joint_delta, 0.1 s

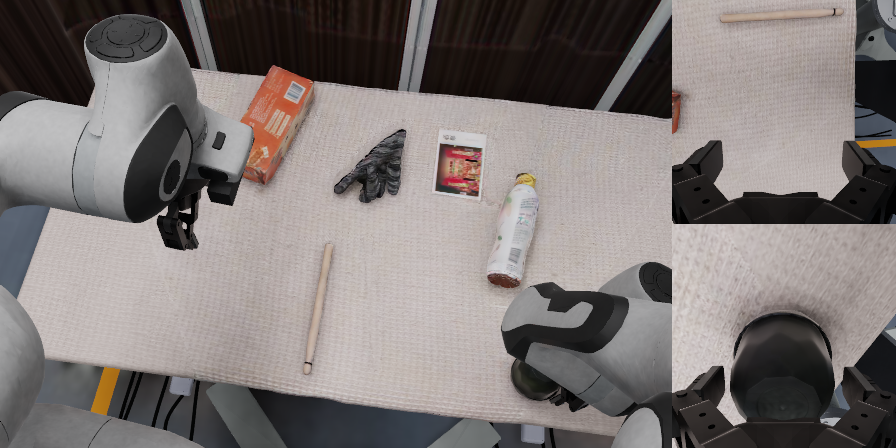R joints 16 -5 -23 -170 15 157 -10, 289 -273 49, -10 14 -98, -83 -55 1, 85. L joints -1 -40 1 -153 0 113 45, 330 250 303, -1 -1 -100, -100 0 1, 85. Camera -3 -6 1059, 42 9 -90, 21 -98 0

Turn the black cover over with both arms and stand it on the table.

R512521498504539515470500
